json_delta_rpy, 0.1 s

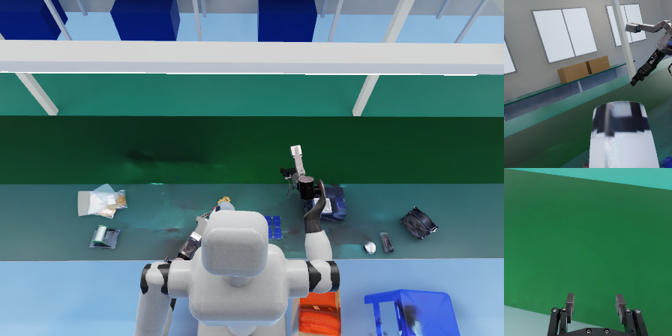R 558 -227 127, 77 13 -62, 17 -98 1, 53. L 343 126 105, 87 -49 2, -47 -85 -25, 5. Camera -193 -18 1322, 53 -2 -85, -2 -100 2

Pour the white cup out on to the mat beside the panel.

{"right": {"position": {"x": -3.5, "y": 4.8, "z": 1.2}, "rotation": {"roll": -0.5, "pitch": 0.6, "yaw": 1.3}, "grip": 0.73}, "left": {"position": {"x": 1.3, "y": 1.7, "z": 2.6}, "rotation": {"roll": 3.8, "pitch": -1.5, "yaw": -0.8}, "grip": 0.00}}
